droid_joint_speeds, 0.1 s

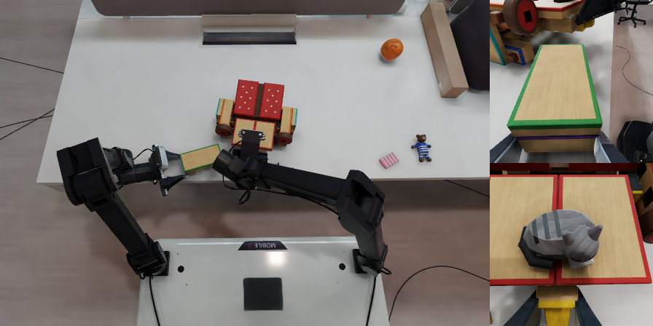R joints 61 117 85 -40 42 63, 316 28 63, 67 -11 -73, -16 -99 1, 31. L joints 22 115 49 -41 74 111, 295 244 21, 27 -92 -28, -96 -28 -1, 63. Camera -42 57 907, 36 -1 -93, -1 -100 1

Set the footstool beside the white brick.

[0.03, -0.04, 0.07, -0.13, 0.01, 0.03, 1.00, -0.26, -0.13, -0.23, 0.83, 0.03, -0.82, 0.74]
